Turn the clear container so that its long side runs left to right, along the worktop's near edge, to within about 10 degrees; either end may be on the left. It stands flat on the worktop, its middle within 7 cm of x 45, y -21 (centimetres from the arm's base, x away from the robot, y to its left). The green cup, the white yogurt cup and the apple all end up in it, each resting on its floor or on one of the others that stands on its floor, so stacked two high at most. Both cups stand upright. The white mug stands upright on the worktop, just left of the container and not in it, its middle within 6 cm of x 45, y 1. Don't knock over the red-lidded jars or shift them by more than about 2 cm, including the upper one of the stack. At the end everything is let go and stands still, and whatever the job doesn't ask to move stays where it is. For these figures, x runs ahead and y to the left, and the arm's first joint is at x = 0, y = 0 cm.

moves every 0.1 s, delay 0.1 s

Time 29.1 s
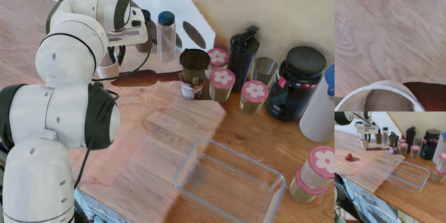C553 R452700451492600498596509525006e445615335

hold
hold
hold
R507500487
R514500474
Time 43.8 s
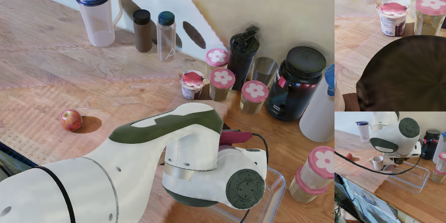C553 R525691359497576565600500506074e440585264

R502531497
R501521501
R502516501
R502514500
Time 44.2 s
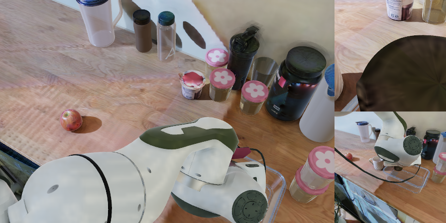C553 R525702357493576565600500509074e446585270

R502517500
R502514501
R502509501
R501506500
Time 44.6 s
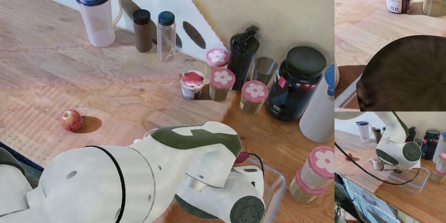C553 R525708357493575565600500509074e449585274

R501506500
R501506501
R502508501
R502509501
